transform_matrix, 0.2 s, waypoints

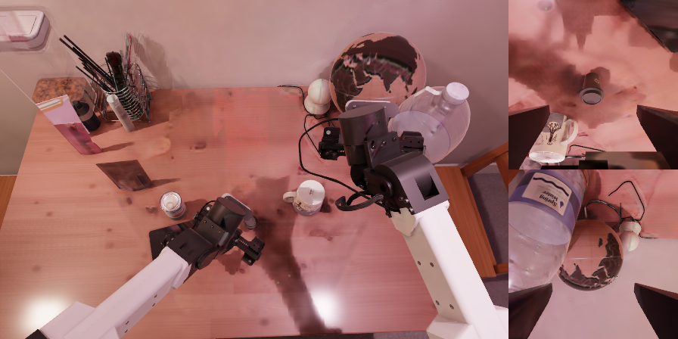R 470 -223 331, 70 -31 -65, 22 95 -21, 87. L 357 35 100, 38 -29 -88, 59 80 0, 87. Camera 150 6 865, 43 -2 -90, -2 -100 1
right matrix: -0.682 0.223 0.697 0.470 -0.001 0.952 -0.306 -0.223 -0.731 -0.209 -0.649 0.331; gripper: 0.087
left matrix: -0.707 0.595 0.383 0.357 0.522 0.804 -0.285 0.035 -0.477 -0.002 -0.879 0.100; gripper: 0.087

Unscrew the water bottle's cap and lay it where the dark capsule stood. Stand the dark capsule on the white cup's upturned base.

right matrix: -0.586 0.407 0.701 0.479 0.090 0.892 -0.443 -0.249 -0.806 -0.196 -0.559 0.355
left matrix: -0.706 0.593 0.387 0.357 0.522 0.805 -0.282 0.035 -0.478 0.003 -0.878 0.100
